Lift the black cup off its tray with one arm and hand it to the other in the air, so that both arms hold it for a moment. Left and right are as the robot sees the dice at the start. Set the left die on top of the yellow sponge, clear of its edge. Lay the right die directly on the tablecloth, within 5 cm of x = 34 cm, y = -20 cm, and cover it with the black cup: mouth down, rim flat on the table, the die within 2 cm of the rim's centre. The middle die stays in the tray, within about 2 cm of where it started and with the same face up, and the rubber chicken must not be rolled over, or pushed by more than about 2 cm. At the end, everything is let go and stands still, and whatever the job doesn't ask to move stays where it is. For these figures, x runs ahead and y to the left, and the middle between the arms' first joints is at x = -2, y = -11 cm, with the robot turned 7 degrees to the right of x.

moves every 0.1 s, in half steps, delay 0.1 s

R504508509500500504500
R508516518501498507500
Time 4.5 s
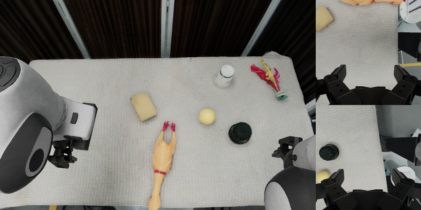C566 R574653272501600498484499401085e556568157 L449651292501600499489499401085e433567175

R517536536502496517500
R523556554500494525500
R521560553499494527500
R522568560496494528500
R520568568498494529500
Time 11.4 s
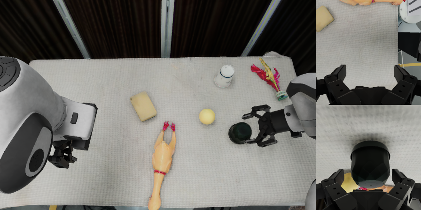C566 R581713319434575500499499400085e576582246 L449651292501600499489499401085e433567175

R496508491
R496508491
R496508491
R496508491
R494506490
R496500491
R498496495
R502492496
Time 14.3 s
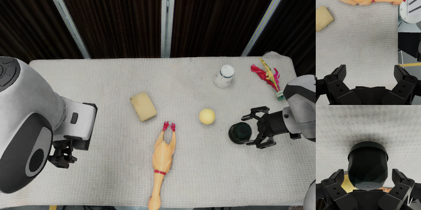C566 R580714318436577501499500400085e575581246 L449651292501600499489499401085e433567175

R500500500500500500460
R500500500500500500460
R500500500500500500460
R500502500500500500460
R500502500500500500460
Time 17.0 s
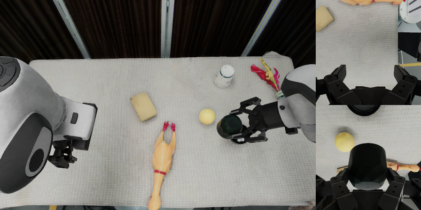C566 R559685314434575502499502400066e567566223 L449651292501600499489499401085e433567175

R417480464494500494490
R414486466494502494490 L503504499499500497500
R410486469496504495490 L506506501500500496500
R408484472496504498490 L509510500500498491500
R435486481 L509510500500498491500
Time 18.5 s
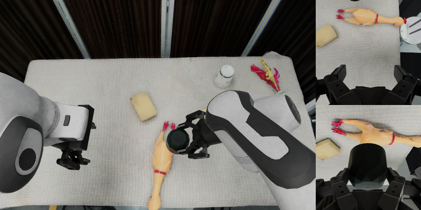C566 R515682301435576500501500400066e559561207 L456659292526597499494501400085e429567177

R417480482 L536546501497498469500
R434482487 L527540501496500477500
R431482485 L527542501496498477500
R426482485 L532544504498498474500
R417482482 L535546503498498471500
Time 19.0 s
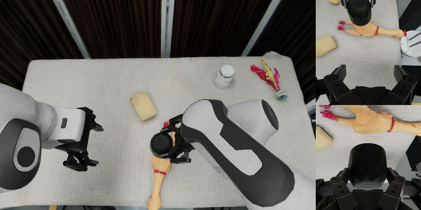C566 R501680297435576500500500400066e557561205 L461664292542591499496501400085e426566180

R433482486 L527542501498498478500
R435482485 L522540501497498480500
R445482488 L521534503498498483500
R448482492 L520532502498498483500
R452484492 L518530501499500486500
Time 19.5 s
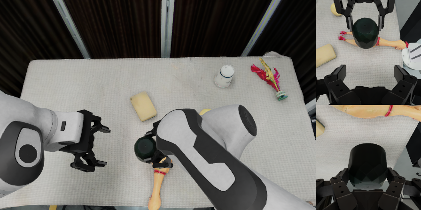C566 R490680294435576500500500400066e555561204 L465668292554584499498500400085e423565184

R455484494 L515528501500500488500
R462484498 L513526501499500490500
R466484500 L512524500499500493500
R470482502 L509524500499500493500
R469482503 L509524500499500493500
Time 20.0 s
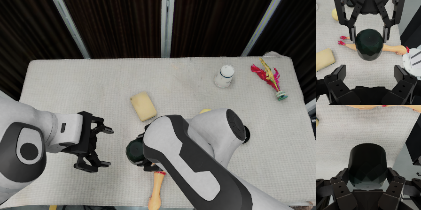C566 R485679292436577500500500400066e554561204 L467670292558581499498500400085e422564187

R467482502 L509524500499500493500
R466482504 L509524500499500493500e509492525
R472482505 L507522499e511492522
R477482508 L504520500
R481482510 L500518500
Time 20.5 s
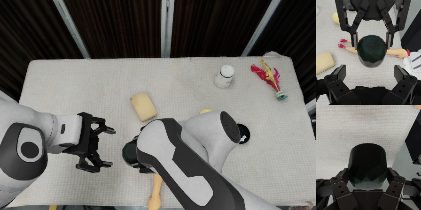C566 R482679291436577500500500400066e554561203 L469671292562578499499500400085e422564188

R483482511 L500516500
R483482511 L500516500
R485484510 L500516500
R489490508 L500516500
R495496504 L500516500
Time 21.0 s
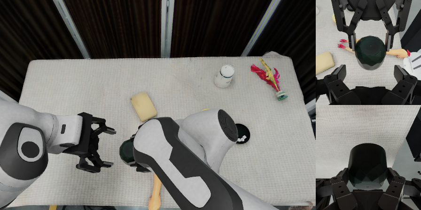C566 R480677292435576501498500400066e553561203 L469671292562578499499500400085e422564189

L500516500
R504504500 L498516499
R504504500 L498512499
R504504500 L498506499
R504504500
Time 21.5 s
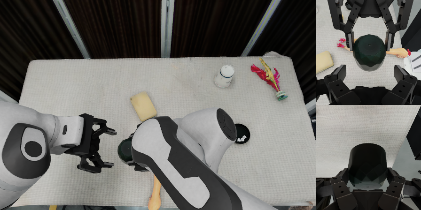C566 R480677292435576501498500400066e553561203 L469673292562578499498500400085e423563190

R504504500
R504504500 L499496502
R504504500 L499496502
R504504500 L499496502
R504504500
R503504499
R501504498
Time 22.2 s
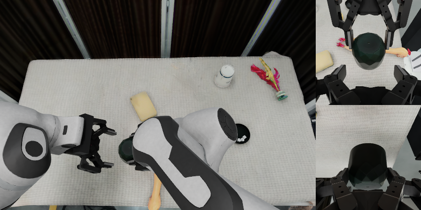C566 R480677293435576501498500400066e553561203 L469674292562579499499500400085e423563191

R499504497
R499504497
R501504498
R501504498
R501504498
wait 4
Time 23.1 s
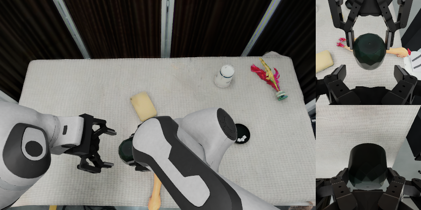C566 R480677292435576500498499400066e553561203 L468674292562579499499500400085e423563191

hold
L509506500
L516514500
L527530497
L535544494
L536556492
L528552490495502504500
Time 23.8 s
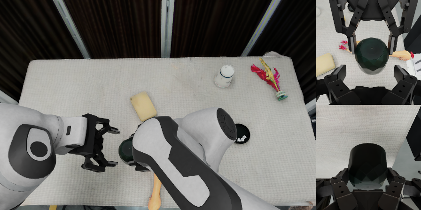C566 R480677292435576500498499400066e553561204 L473675293563577501500502400085e424563192

L523548492495502504500
L519540494495502504500
L519536494
L519534494
L519532494
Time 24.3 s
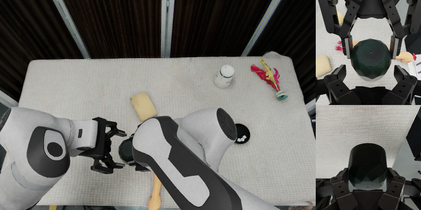C566 R480677292435576500498499400066e553561204 L476680293563578500500501400085e425561197

L515528494
L515528494
L514528496
L512526495
L507524495
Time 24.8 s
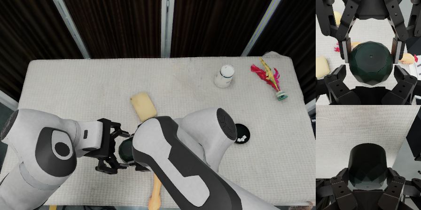C566 R480677292435576500498499400066e553561204 L479682293563578500500501400085e425561200

L505520496
L503518495
L505516496
L505516496
L505516496
L504516497
L504516497
L502516496
L502514496
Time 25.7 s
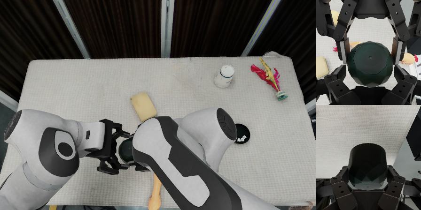C566 R480677292435576500498499400066e553561204 L479683292562578500499500400085e426561201

L501512498
L501512498
L501512498
L501512498
L501512498
L501512498
L501510498
L501508498
hold
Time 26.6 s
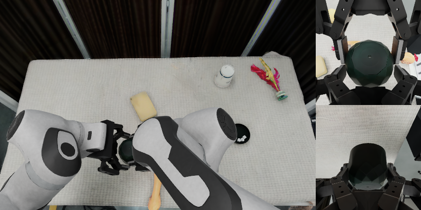C566 R480677292435576500499499400066e553561204 L479684292561579499499500400085e426561202

hold
hold
L499496502
L499496502
hold
hold
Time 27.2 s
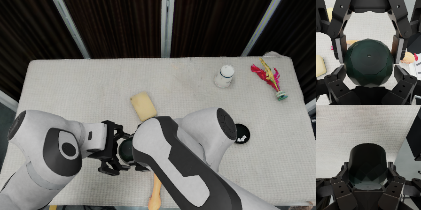C566 R480677292435576500499499400066e553561204 L479685292561579499499499400085e426561203

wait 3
L502496501500500500460
L502496501500500500460
L502496501500500500460
L501498498500500500460
L501498498500500500460
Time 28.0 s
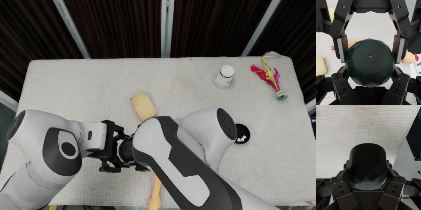C566 R480677292435576500499499400066e553561204 L479685292561579499499500400069e426561203

L501498498500500500460
L501498498500500500460
hold
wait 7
R500498500500500500519
R500498500500500500519
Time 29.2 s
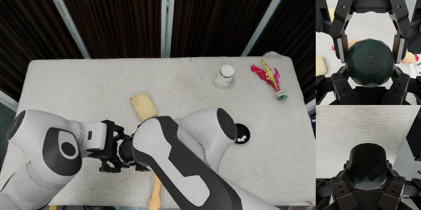C566 R480677292435576500499499400066e553561204 L479685292561579499499500400069e426561203

R500498500500500500519
R500500500500500500513
hold
R502502496
R502502496
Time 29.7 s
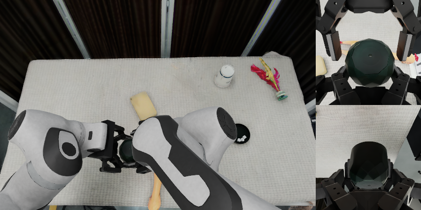C566 R480677293435576501499500400085e554561203 L479684292561579499499500400069e426561203

R502502496
R502502496
R502502496
R502502496
R502502496
R506496497
R513492498
R529472498
R545454497
R564444503503494495500
R580442508505490491500
R566458504504492493500
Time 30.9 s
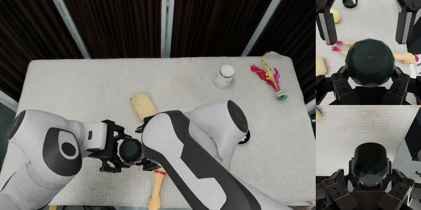C566 R487670294436577499503501400085e556560200 L479684292562579499499500400069e426561202

R568480510506488489488
R573502517506480485488
R567512519506478485489
R571520528508474486500
R576528532510472485500
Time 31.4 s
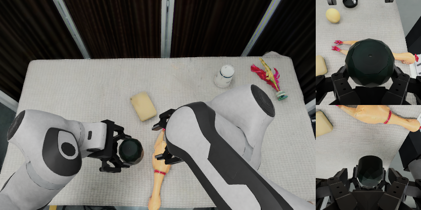C566 R501668296443582496514505401073e559560197 L479684292562579499499500400069e426561202

R577534535510470485500
R577542538510468485500
R578544541509468484500
R578544541509468484500
R580544542509468484500
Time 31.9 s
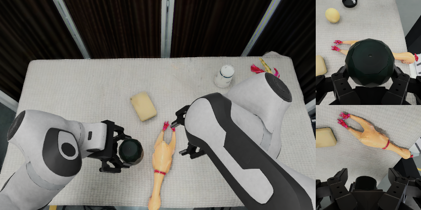C566 R518673300453588492533510406073e559560201 L479684292561579499499500400069e426561202

R580544542509466484500
R578544541509466484500
R578544541509466484500
R580544542509468484500
R580542542509468484500 Le512498500
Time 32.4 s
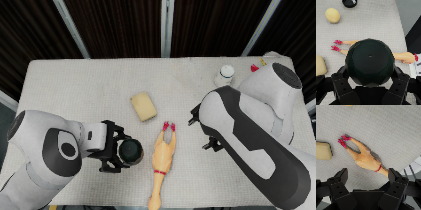C566 R534680305465593490552511415073e560561208 L479684292561579499499500400069e426561202

R582544542511468483500 Le512498500
R582546545511468483500
R581546544511468483500
R580552546512468482500 L504500500
R580556546514466483500 L504500500
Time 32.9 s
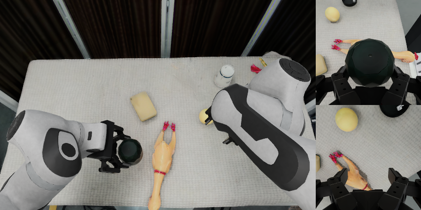C566 R550686309476597490569509428073e561563214 L479684292561580499499500400069e427561202

R573556545513468484500 L504500500
R574560543511466483500 L504500502
R576562544512466482500 L504500502
R572560544512468482500 L504500502
R562556541510470485500 L504500502
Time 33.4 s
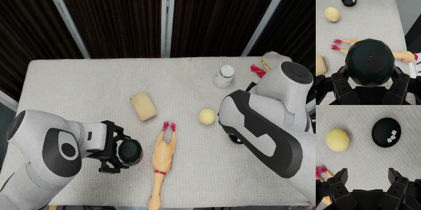C566 R565695314489599494583506444073e562565220 L479684292561580499499500400069e427561202

R553550536509474487500 L504500502
R544542533508478489500 L504500502
R536536531508482490500 L504500502
R528530529507484492500
R523526529506486494500
